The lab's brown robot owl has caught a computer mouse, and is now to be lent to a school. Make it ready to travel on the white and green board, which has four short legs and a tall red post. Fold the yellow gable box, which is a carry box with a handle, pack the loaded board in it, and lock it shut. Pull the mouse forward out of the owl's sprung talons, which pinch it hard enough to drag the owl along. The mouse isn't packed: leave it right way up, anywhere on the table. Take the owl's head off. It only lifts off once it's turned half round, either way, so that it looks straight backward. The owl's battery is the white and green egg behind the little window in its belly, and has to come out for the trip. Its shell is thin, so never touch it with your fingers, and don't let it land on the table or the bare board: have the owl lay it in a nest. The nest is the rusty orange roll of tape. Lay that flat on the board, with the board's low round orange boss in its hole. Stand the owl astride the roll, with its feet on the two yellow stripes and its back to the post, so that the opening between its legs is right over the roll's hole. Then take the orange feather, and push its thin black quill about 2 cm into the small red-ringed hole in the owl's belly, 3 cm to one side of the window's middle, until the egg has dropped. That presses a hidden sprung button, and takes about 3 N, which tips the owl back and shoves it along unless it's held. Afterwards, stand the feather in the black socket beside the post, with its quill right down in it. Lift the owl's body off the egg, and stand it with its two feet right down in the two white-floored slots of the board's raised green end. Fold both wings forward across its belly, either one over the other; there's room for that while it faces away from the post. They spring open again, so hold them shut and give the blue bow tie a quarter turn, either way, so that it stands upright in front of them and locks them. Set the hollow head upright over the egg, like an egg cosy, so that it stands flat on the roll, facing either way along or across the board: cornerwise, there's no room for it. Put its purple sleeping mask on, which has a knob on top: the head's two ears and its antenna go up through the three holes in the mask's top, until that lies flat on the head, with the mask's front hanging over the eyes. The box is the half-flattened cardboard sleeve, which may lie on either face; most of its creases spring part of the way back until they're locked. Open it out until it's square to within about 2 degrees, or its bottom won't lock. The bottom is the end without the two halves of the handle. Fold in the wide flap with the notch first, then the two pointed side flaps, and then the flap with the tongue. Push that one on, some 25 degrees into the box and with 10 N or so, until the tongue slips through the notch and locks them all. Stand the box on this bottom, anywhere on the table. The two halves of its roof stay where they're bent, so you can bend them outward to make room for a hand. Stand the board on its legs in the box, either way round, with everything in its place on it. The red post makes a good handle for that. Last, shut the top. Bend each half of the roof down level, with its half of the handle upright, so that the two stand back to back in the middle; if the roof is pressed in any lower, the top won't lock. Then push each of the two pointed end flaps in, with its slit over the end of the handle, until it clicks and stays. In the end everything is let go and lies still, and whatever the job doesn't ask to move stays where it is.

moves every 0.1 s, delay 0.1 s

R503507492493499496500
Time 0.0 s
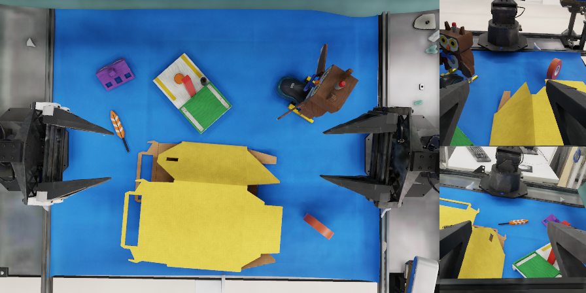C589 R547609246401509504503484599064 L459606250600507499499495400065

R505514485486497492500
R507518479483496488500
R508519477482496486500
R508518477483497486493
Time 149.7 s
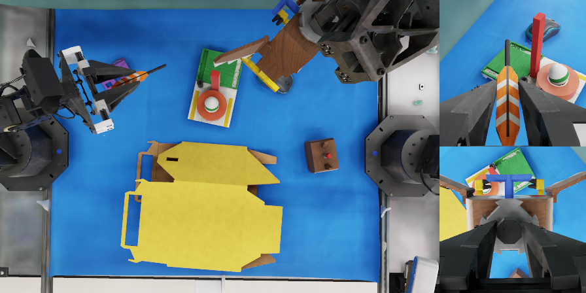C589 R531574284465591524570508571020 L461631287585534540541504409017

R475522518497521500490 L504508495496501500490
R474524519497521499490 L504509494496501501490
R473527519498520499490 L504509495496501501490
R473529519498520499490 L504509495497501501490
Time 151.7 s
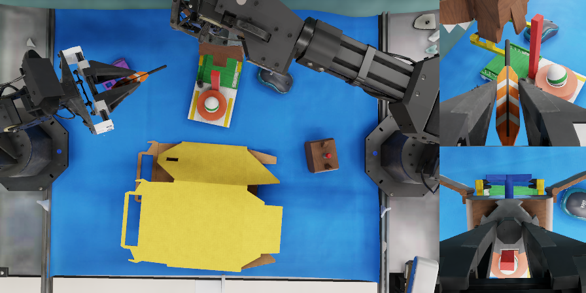C589 R503625304506596527598499480020 L462631287586534539540504409017

R496518499503503498490 L504508496497500501490
R497512499503502498490 L504508496496500501490
R498510498503500498490 L504509495496500501490
R499509497 L504508495496501500490
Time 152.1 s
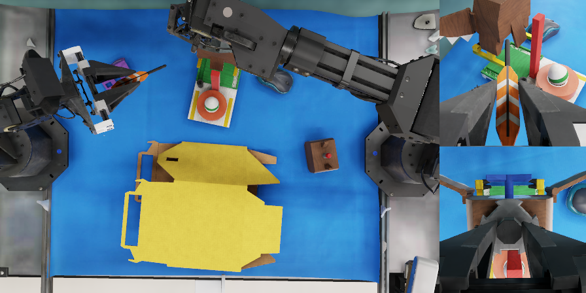C589 R501631304509596526597498476020 L461631287585534540541504409017

R499507497 L505508495497501500490
R499507497 L504508495497501501490
R499505497 L504509495497501501490
R500506497 L504509495497501501490
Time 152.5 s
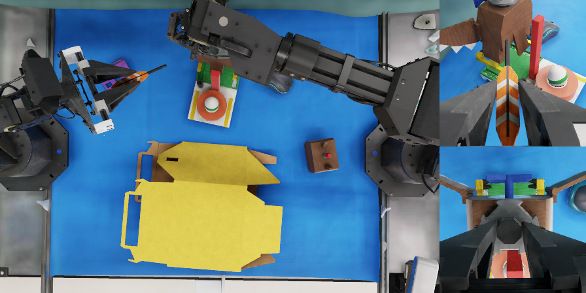C589 R501634302510596526597497475020 L462631287585534540541504409017

R500503498 L504508495496501501490
L504509495496501501490
R500497500 L504508496496500501490
R500497500 L504508496496500501490
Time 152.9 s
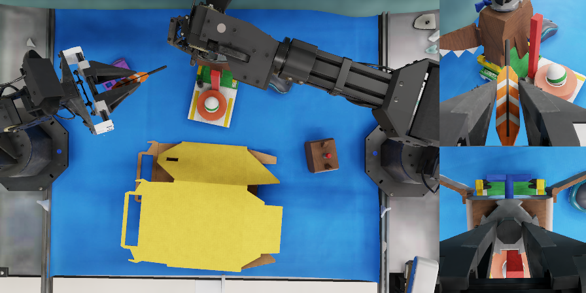C589 R501636301510596526597497476020 L462631287585534539540504409017

R501497501 L504507496497500500490
R501497501 L504508495497501501490
R501497501 L504508495497501501490
R501497501 L505508495497501501490
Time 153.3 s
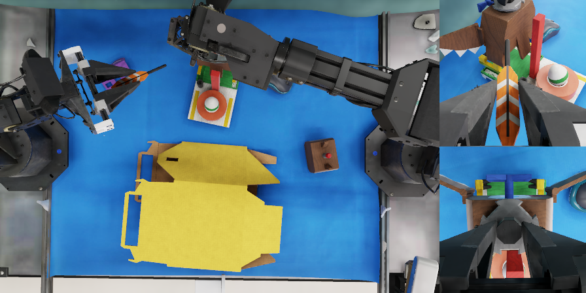C589 R501636301510596526597496476020 L462631287585534540541504409017

R501495501 L504508495496501501490
R500497500 L504508495496501500490
R500496500 L504508495497501500490
R500496501 L504508496497500500490
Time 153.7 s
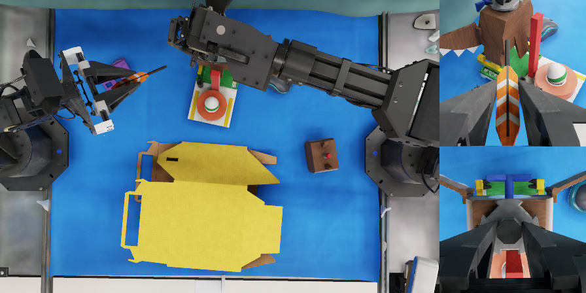C589 R501637301511596527597496476020 L462631287585534539540504409017

R500496501 L504508496496500501490
R500496501 L504509495496501501490
R500496501 L504509495497501501490
R500496501 L504507495497501501490
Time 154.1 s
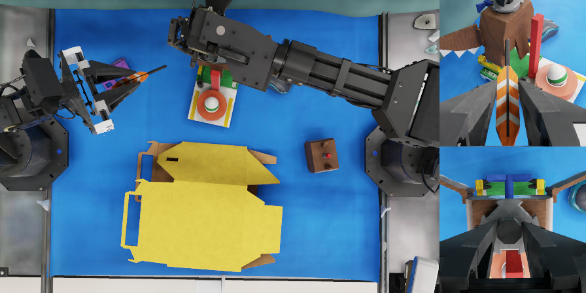C589 R501637301511596527597496476020 L462631287585534539541504409017

R500496501 L504508496496500501490
R500496500 L504509496496500501490
R500496500 L504508495497501501490
R501497500 L505508495497501501490
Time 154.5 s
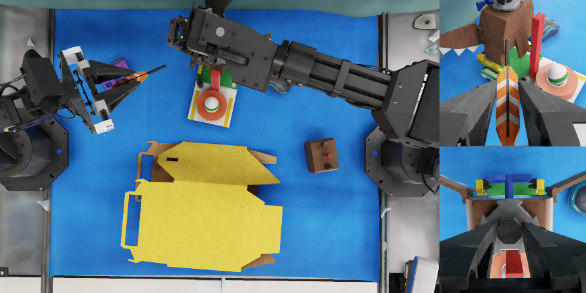C589 R501636302511595528597496476020 L461631287585534540541504409017

R500498499 L505507495497501500490
R501497500 L504508495497501500490
R500497500 L504507495497501501490
R500497500 L504508495497501501490
R500496500 L504508495497501501490
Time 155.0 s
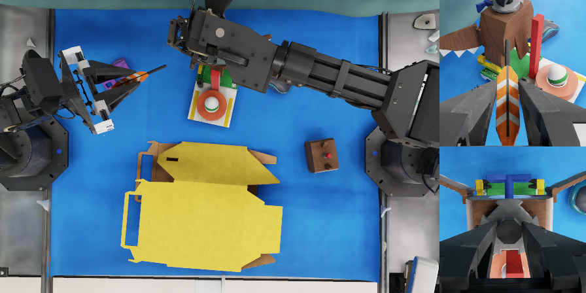C589 R501637302511595528597496476020 L462631287585534540541504409017

R501496500 L505508495496501500490
R501496500 L504508495496501500490
R500496500 L504508496497500501490
R500497500 L504509496497500501490
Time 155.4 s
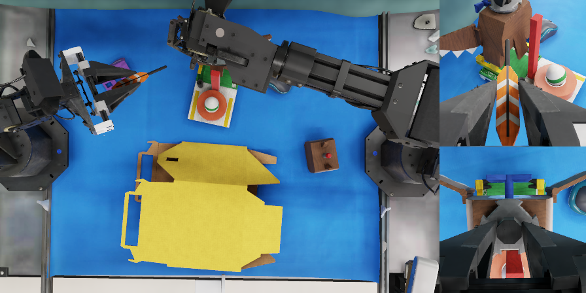C589 R501637302511595528597496476020 L462631287586534539540504409017

R501496500 L504508495496500501490
R501496501 L504508495496501501490
R500496500 L505508495497501501490
R501496501 L505508494497501501490
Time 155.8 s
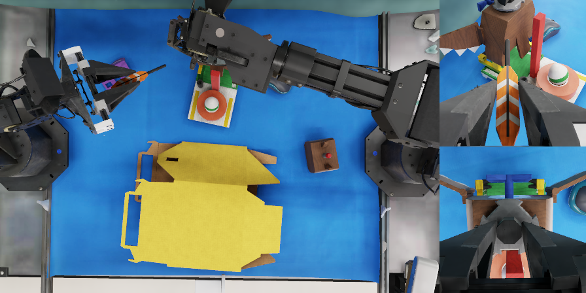C589 R501637302511595528597496476020 L461631287585534540541504409017

R500496500 L505508494497501501490
R501496501 L505507495497501500490
R500496500 L505507495497501500490
R501500498 L504508494497501501490
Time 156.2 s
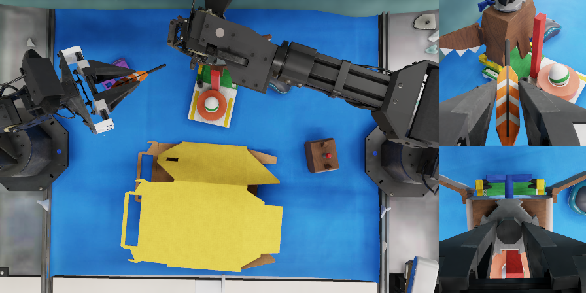C589 R501637302511595528597496476020 L461631287585534540541504409017

R501502497 L504508494496501501490
R501504496500500501490 L505508495496501501490
R500502495 L505508494497502501490
R500501496500499503490 L505508495496501500490
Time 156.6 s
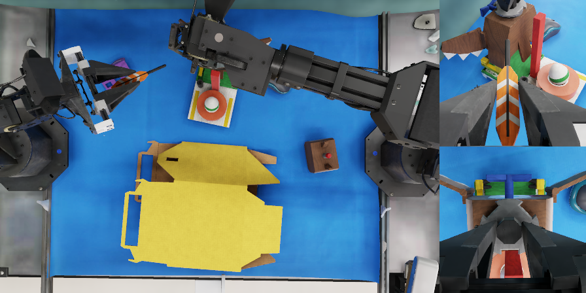C589 R501639301511595528597496476020 L461631287585534540541504409017

R501500495 L504508495496501500490
R501498497 L504507496496500500490
R500496497 L504509496497501501490
R500494498 L504508496497500501490
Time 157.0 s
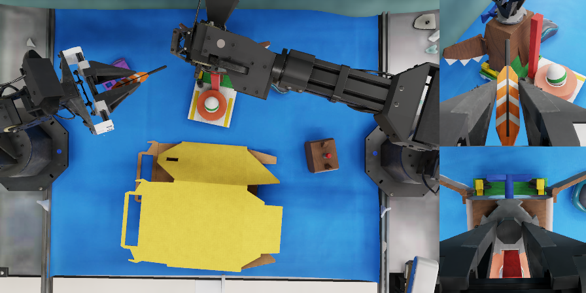C589 R501642300510595528597497477020 L462631287585534539540504409017

R500493498 L504507496497500501490
R501493499 L504508495496500501490
R500493499 L504508495496501501490
R501493500 L505508495497502501490
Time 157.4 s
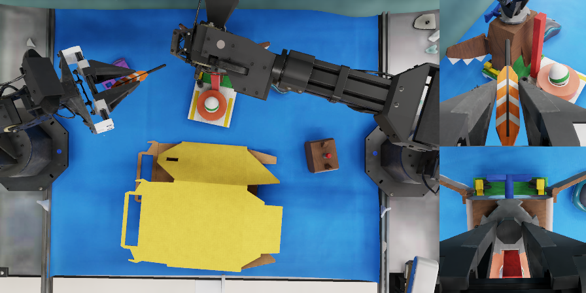C589 R501642300510595528597497477020 L461631287585534540542504409017

R500493499 L505507495497501500490
R500494499 L504507496497500500490
R500492500 L504507496496500500490
R500494499 L505507495497501500490
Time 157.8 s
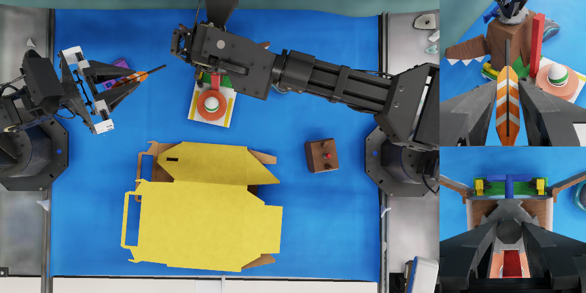C589 R501642300510595528597497477020 L461631287585534540541504409017

R500494499 L505508495497501501490
R500492499 L505508494497501501490
R500493499 L504509495496501501490
R500494499 L504509495496501501490
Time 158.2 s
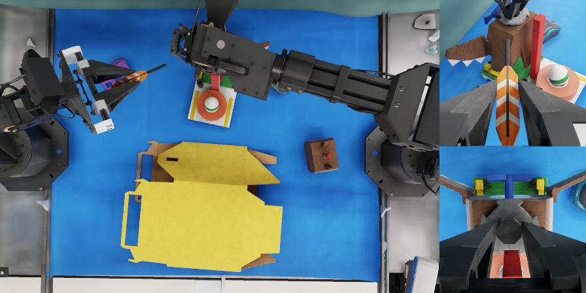C589 R501642300510595528597497477020 L461631287585534540541504409017

R500493499 L504509495496501501490
R500493499 L504509495496501501490
R500494499 L504508495497501501490
R500494499 L504507496497500501490
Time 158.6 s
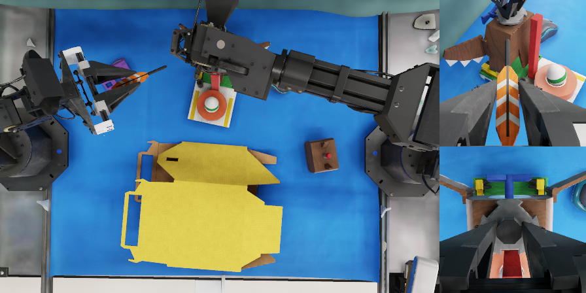C589 R501642300510595528597497477020 L462631287586534539540504409017

R500493499 L503509496496500501490
R500494499 L504508495496501501490
R500494499 L504508495496501501490
R500495499 L504508496497501501490
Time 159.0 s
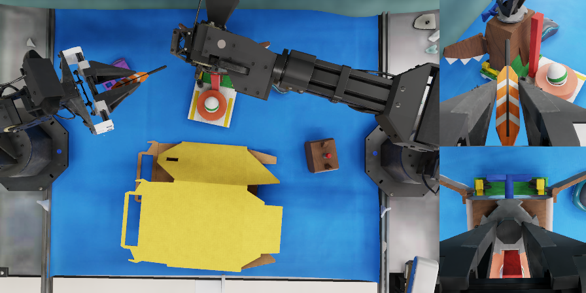C589 R501641300510595528597497477020 L462631287585534539540504409017

R500495499 L504507496497500500490
R500495499 L504507496496500500490
R500496499 L505507496496500500490
R500495499 L504508495497501501490
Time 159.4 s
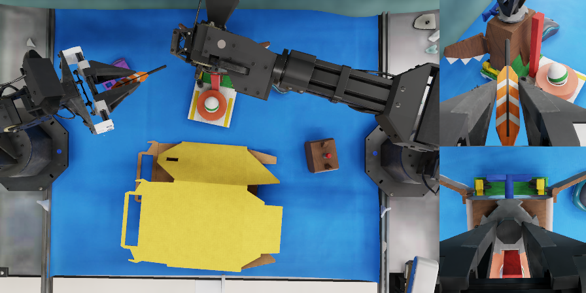C589 R501641300510595528597497477020 L461631287585534540541504409017

R500495499 L505508495497501501490
R500498499 L505507495497501500490
R500501500 L504508495497501500490
R500504499 L505507495497501500490
R500506499 L504508495497501501490
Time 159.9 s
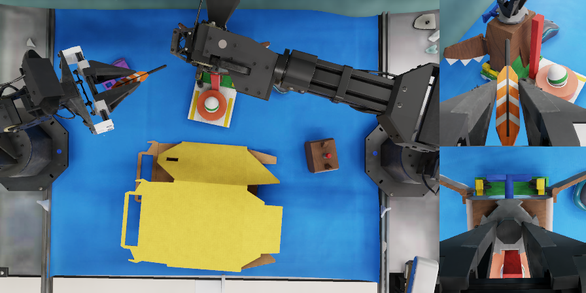C589 R501641299509595528597498477020 L462631287585534540541504409017

R500504499 L504508495496501501490
L504508495496501501490
R500502500 L504508496496500501490
L504508497496500501490
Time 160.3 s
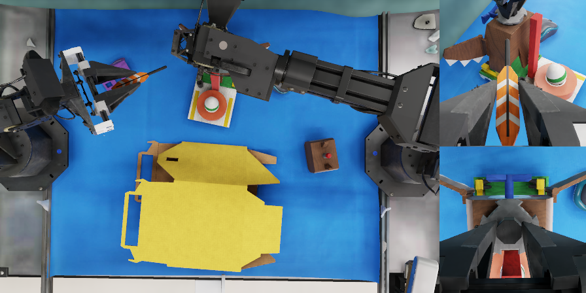C589 R501642299509595528597498476020 L462631287585534539540504409017

L504508496497500501490
L505507496497500500490
L505507496497501500490
L505507495496501500490
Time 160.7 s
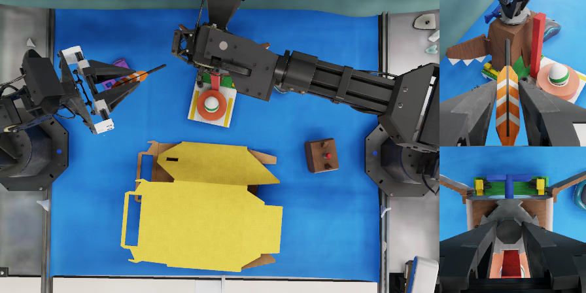C589 R501642299509595528597498477020 L461631287585534540541504409017

L505507495496501500490
L504508495496500501490
L504508496496500501490
L504508495497501501490
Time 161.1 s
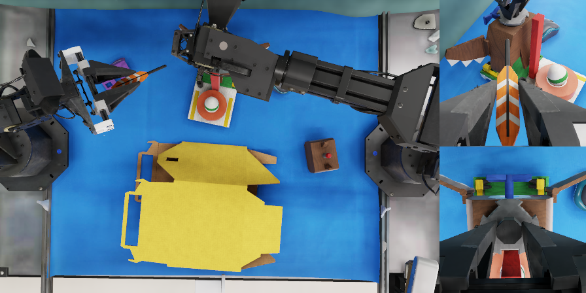C589 R501642299509595528597498477020 L461631287585534540541504409017

L505508495497501501490
L505508495497501500490
L505508495497501500490
L505507495497501501490
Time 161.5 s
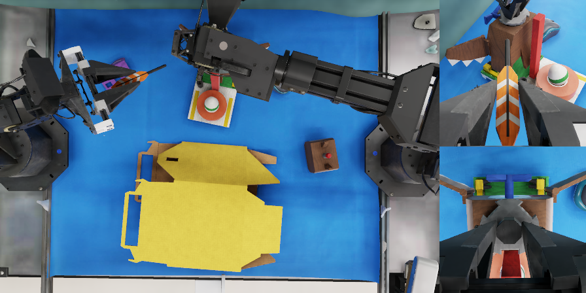C589 R501642299509595528597498477020 L462631287585534540541504409017

L504508494496501501490
L504508495497501501490
L504509495497501501490
L504509494496501501490
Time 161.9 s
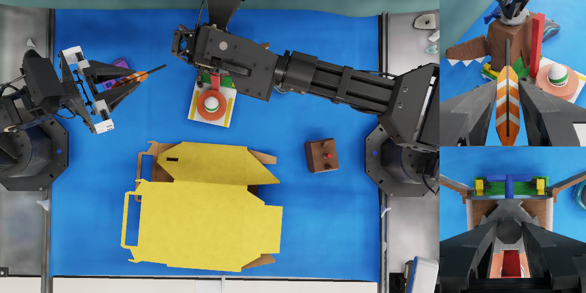C589 R501642299509595528597498477020 L461631287585534540541504409017

L504508494496501500490
R500501500500500500517 L507508495502503505490
R500500500500500500517 L509509496508506510490
R499486496500500500515 L511507496512508513490
R498471491 L513506496512508514490
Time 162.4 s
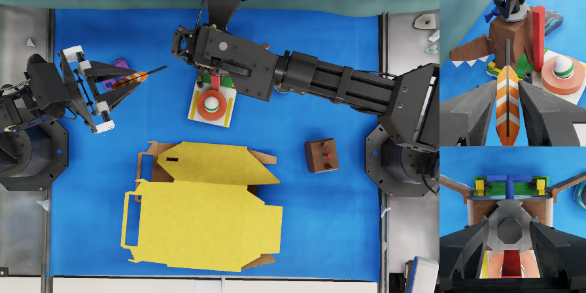C589 R501642299509595528597498477035 L462632287584537540537515408017

R498473493 L511505495506506509490
R498478493497492501500 L512505494505506508490
R499484496495485501500 L513505495508508510490
R500488499493481502506 L514505496510509512490
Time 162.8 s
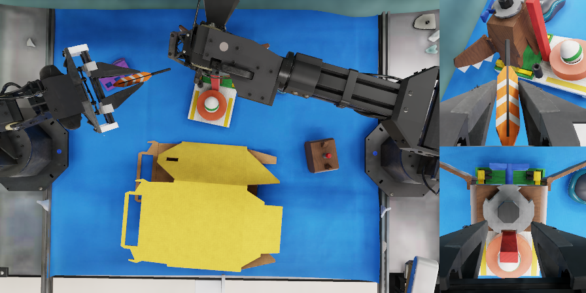C589 R501635296508596527598497483036 L464632287582542539526534410017

R501492501493480502506 L515506495510510513490
R504497504493480502506 L515505494510510513490
R505500506493481502500 L515505494510511513490
R505501505493480503505 L515506493510511513490
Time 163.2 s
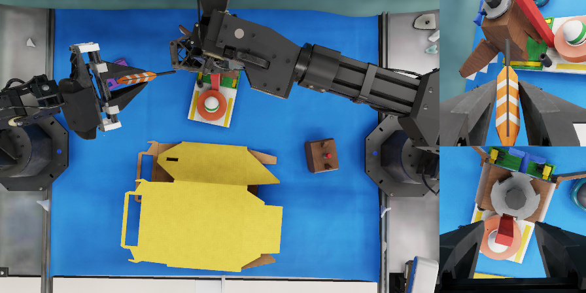C589 R501632294500598520599498510043 L467632287579548538508553415017

R505501504494480503500 L515505494510510513490
R504501504495480504505 L515504494510510513490
R504500503495480505500 L515504494511511514490
R504500503495480506505 L515505494512512514490
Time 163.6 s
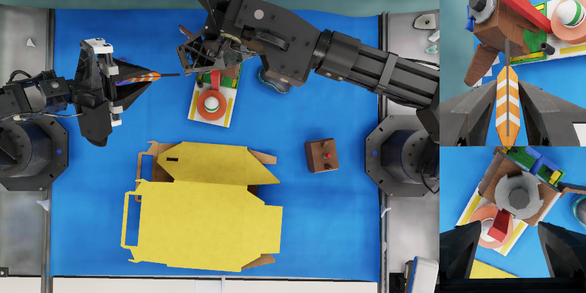C589 R502632293491599512593503536049 L469633286575555535488564424017

R504500503496481506500 L516505492512514514490
R504501504496481507505 L516505492510514513490
R504501504497480507500 L516505492509514513490
R503500504498480508505 L516505492508513512490
